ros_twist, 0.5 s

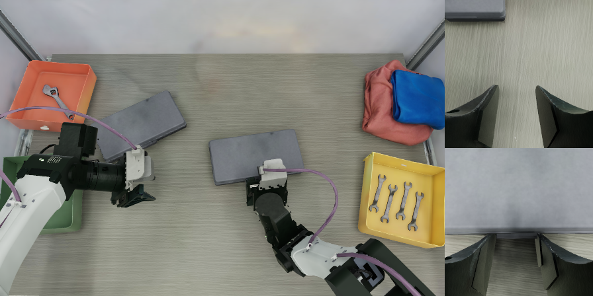R 372 -103 19, 89 14 -44, 16 -99 0, 48. L 325 161 134, 7 -81 -59, -99 -13 5, 46. Camera 135 -7 863, 37 1 -93, 1 -100 0

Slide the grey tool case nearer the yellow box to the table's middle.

right_twist: {linear: {x: -0.201, y: 0.142, z: 0.005}, angular: {x: -0.06, y: -0.02, z: -0.44}}
right_gripper: {position: 0.033}
left_twist: {linear: {x: 0.006, y: -0.038, z: -0.016}, angular: {x: 0.00, y: -0.04, z: 0.05}}
left_gripper: {position: 0.044}
